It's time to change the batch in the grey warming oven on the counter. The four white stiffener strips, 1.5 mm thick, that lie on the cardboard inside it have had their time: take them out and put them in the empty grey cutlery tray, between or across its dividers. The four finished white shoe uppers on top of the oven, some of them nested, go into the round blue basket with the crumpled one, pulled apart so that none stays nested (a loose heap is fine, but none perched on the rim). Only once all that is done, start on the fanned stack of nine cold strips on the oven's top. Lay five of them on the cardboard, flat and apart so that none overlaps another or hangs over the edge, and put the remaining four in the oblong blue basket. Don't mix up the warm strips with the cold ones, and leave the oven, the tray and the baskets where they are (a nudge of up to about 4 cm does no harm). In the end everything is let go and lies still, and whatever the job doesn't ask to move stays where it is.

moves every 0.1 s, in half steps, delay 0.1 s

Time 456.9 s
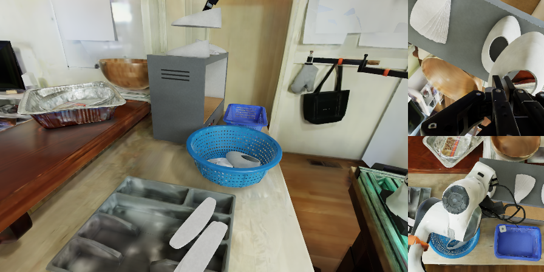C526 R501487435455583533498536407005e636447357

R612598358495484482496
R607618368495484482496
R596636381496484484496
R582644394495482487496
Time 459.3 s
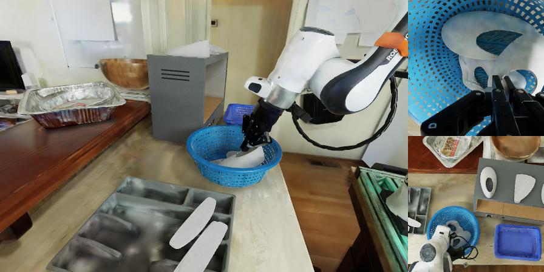C526 R533582385471594517532526409005e634447354

R492502498
R491502496
R494502497
R496502498
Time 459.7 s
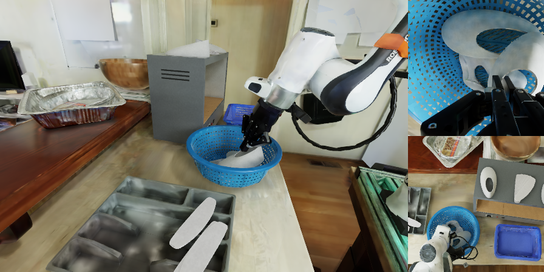C526 R533582385470594516531526409005e634447354

hold
hold
R500500500500500500523
R500498500500500500523
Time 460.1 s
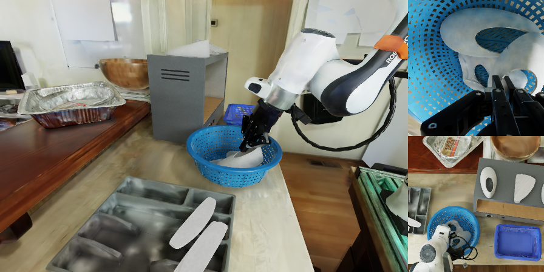C526 R532582385469594516530526408005e634447355

R500498500500500500521
R500498500500500500512
hold
hold
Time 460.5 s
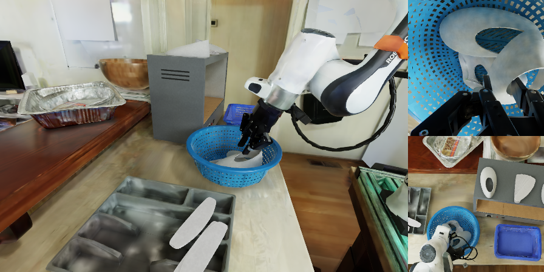C526 R532582385469594516530526408027e634447355

hold
R502480499
R503460498
R508412498
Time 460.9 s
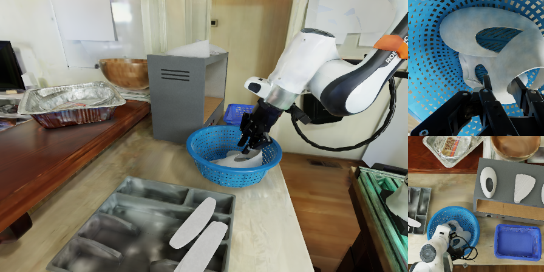C526 R532582385469594516529526408027e635447354

R515368494
R515332503502496496500
R515312510503496498500
R506312531504500502500
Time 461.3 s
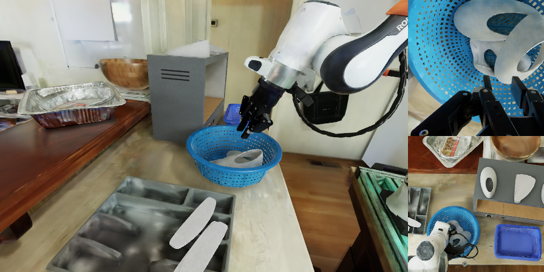C526 R530565386468593517528526408027e644446349

R498324545503504505500
R486340561501506506500
R473352570499508507500
R466358577499508507500
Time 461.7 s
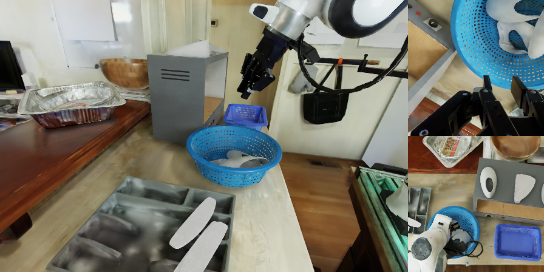C526 R527538394464591522522531408027e657445344

R460362583499508507500
R457364586499508507500
R450368590499508507500
R441378598499510510500
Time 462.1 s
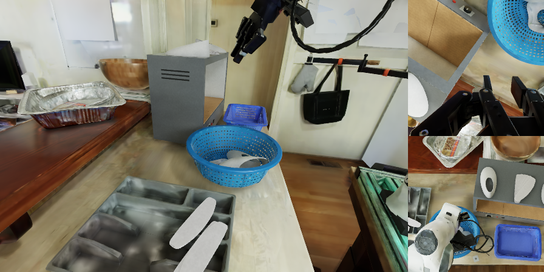C526 R521515407458587527513535407027e657445345

R431388606499512510500
R420416614499516507500
R412440621498522505500
R413474614498524505500
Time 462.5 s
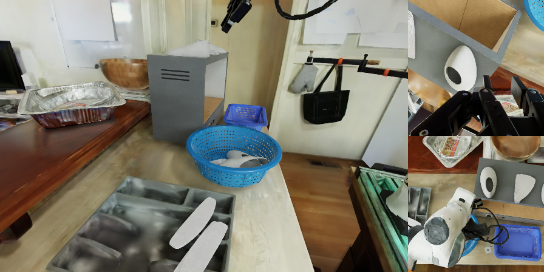C526 R513497422454583532503538407027e650445349

R418496606498524504500
R432510587499520503500
R444508571499518503500
R459504549501512502500
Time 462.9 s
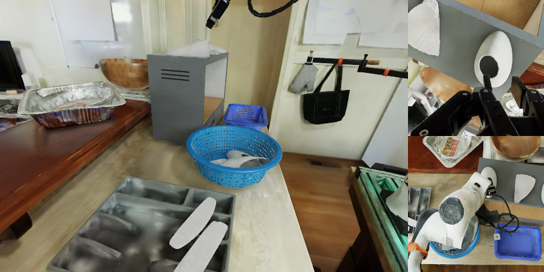C526 R502495437455581536491537407027e638447356

R472498532501508502500
R484496521
R492496514
R496496509
